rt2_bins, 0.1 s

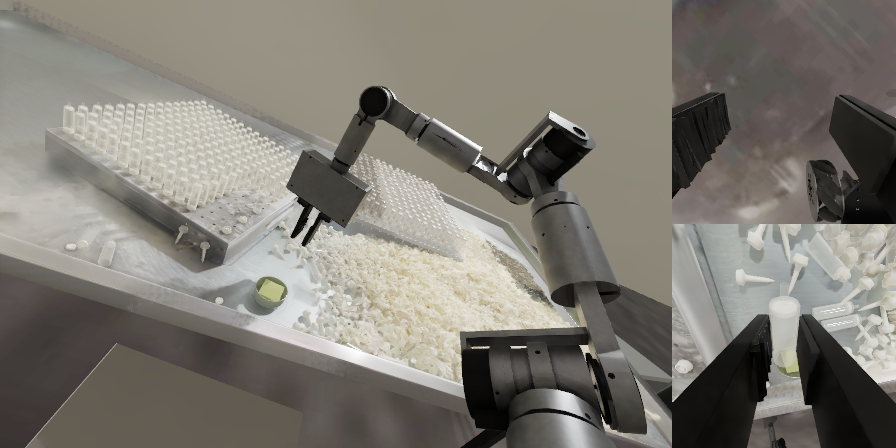R 685 -450 106, -1 8 -100, -91 -42 -3, 17. L 447 445 -427, 31 0 -95, -3 -100 -1, 72. Base. Head -46 41. Camera 322 -22 478, 50 -71 -49, -59 -69 41

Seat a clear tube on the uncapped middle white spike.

0 128 127 128 126 128 128 215 128 128 128 128 128 128 0 128 128 128 128 128
